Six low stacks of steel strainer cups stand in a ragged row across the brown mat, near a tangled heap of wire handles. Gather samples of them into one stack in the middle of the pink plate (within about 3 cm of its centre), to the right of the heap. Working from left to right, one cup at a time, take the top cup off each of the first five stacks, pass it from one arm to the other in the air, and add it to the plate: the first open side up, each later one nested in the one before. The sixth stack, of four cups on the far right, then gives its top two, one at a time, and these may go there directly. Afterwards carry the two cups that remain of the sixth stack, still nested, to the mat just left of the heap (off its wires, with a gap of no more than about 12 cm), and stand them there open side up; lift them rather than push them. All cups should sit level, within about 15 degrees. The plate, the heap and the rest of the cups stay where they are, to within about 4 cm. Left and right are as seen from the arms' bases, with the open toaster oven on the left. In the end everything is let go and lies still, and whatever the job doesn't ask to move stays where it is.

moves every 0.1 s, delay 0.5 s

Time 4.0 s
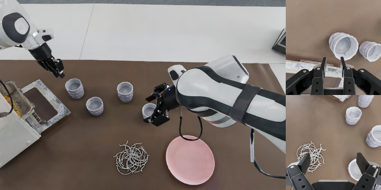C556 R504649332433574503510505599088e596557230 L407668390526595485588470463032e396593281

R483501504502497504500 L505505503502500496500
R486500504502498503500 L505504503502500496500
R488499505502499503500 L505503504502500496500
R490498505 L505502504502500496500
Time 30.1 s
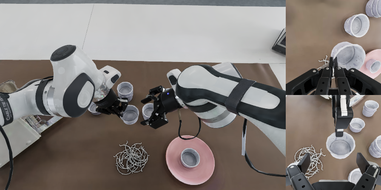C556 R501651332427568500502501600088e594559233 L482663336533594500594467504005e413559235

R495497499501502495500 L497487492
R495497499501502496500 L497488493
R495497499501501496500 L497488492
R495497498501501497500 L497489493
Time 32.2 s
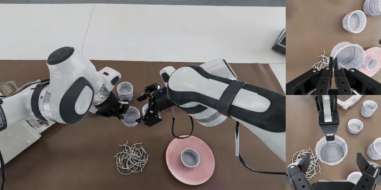C556 R497650333429571502503500600088e593559234 L483660332533594502594467507005e412557229

R501501498
hold
hold
hold
hold
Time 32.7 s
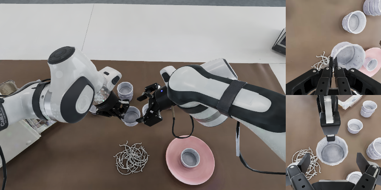C556 R497650333429571502503500600088e593559234 L484660332533594502594467507005e412557230

R495505500
R490510500
R482518500
R474524501
R471527504
R470528507
R474521510
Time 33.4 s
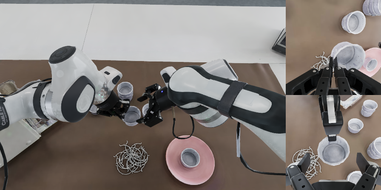C556 R497651333429571502503500600088e593559234 L484660332533594502594467506005e412557230

R478513512
R480508511501501503500
R482506510501501503500
R483505510501501503500
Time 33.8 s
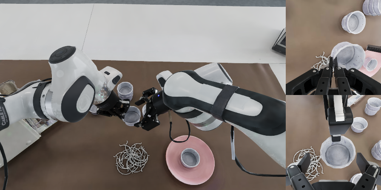C556 R495655330431572501502501600088e592560235 L484660332533594502594467506005e412557230

R485505509
R490505508500501502460
R495503505500500501460
R499500503500500500460
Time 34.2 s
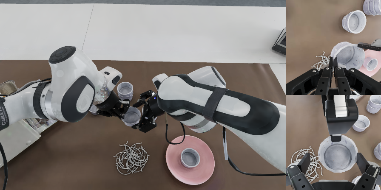C556 R493658331431572501502501600088e590561238 L484660332533594502594467506005e412557230

R501498500500500500460
R502498500500500500460
R502498500500500500460
R502498500
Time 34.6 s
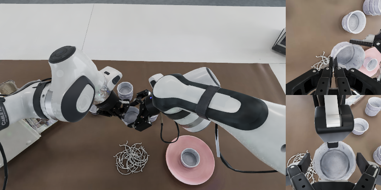C556 R489659333430571501503501600083e588562240 L484660332533594502594467506005e412557230

R502498500
R502498500
R502498500
R501499499 L501499499500500500527
